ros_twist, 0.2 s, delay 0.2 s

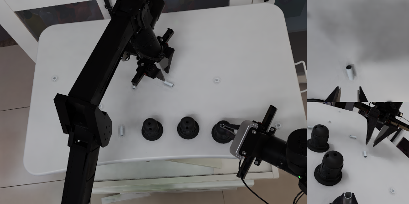R 278 -38 74, 53 82 -24, 83 -43 35, 7. L 436 115 46, -11 -21 -97, 85 -52 2, 22. Camera 0 11 849, 40 14 -90, 5 -99 -13

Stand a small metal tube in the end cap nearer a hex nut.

right_twist: {linear: {x: 0.006, y: -0.004, z: -0.002}, angular: {x: 0.23, y: 0.34, z: -0.09}}
right_gripper: {position: 0.000}
left_twist: {linear: {x: 0.000, y: 0.000, z: 0.000}, angular: {x: 0.00, y: 0.00, z: 0.00}}
left_gripper: {position: 0.021}
